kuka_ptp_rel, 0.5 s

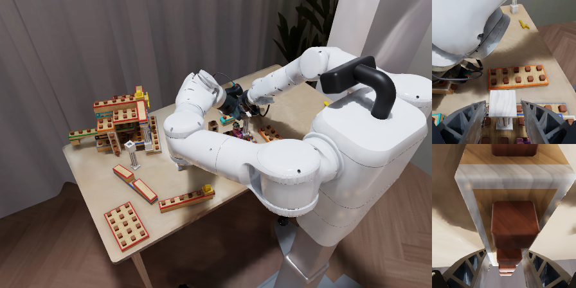R joints -3 -83 -76 -48 -4 8 17, 680 -252 25, 68 -21 -70, 30 95 0, 31. L joints 13 -71 2 -61 -43 10 -60, 471 -91 161, -16 -69 -70, -97 23 -1, 39. Camera -238 542 957, 57 -40 -71, -58 -82 0

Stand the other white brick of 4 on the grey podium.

R: PTP_REL {A1 5.48, A2 0.98, A3 -0.10, A4 -6.10, A5 -0.07, A6 0.43, A7 0.70}
R: GRIP(0.0)
L: PTP_REL {A1 -2.53, A2 1.74, A3 -0.26, A4 -1.91, A5 -0.01, A6 0.49, A7 -1.92}
L: GRIP(40.0)
